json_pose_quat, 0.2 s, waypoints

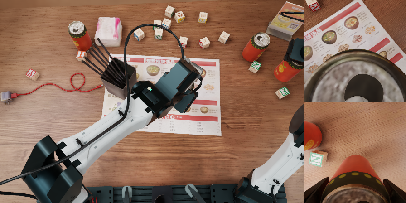R 418 -450 133, 24 -8 -97, -34 -94 -1, 64. L 308 -64 164, 44 -37 -82, -64 -77 0, 64. Camera 28 32 888, 32 -1 -95, -2 -100 0
{"right": {"position": [0.418, -0.450, 0.133], "rotation": [0.019, 0.977, -0.172, 0.126], "gripper": 0.064}, "left": {"position": [0.308, -0.064, 0.164], "rotation": [0.103, 0.897, -0.325, 0.280], "gripper": 0.064}}

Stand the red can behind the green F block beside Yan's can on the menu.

{"right": {"position": [0.418, -0.448, 0.142], "rotation": [0.022, 0.975, -0.171, 0.137], "gripper": 0.050}, "left": {"position": [0.340, -0.133, 0.126], "rotation": [0.120, 0.872, -0.391, 0.269], "gripper": 0.050}}
